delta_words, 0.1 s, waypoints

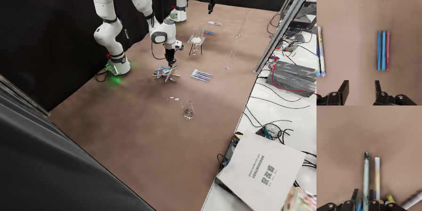R 39 799 1004, 0 100 -1, 56 -1 -83, 18. L 477 659 1618, 0 100 0, -55 0 -84, 43. Camera 840, -7 81 59, 100 8 0

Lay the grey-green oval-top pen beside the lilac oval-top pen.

R right 5 down 21 away 5 tipaway 1 cw 1 open 1 L right 0 tipaway 0 open 1
